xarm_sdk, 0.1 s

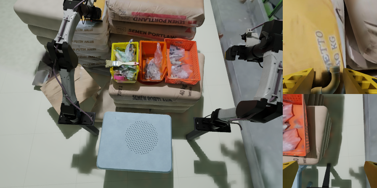R 273 -442 295, 44 3 -90, 1 -100 -3, 94. L 596 332 231, 70 -13 -70, -19 -98 0, 40. Camera -237 22 954, 40 0 -92, 5 -100 2
right.set_servo_cartesian([272.9, -442.1, 294.6, -178.4, -26.4, 0.0])
right.set_gripper_position(850)
left.set_servo_cartesian([596.2, 331.7, 231.2, -179.6, -45.3, -11.1])
left.set_gripper_position(361)

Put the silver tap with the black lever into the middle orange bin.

right.set_servo_cartesian([273.0, -442.1, 294.7, -178.4, -26.5, 0.0])
left.set_servo_cartesian([604.5, 328.2, 219.4, -179.9, -44.6, -9.9])
left.set_gripper_position(358)
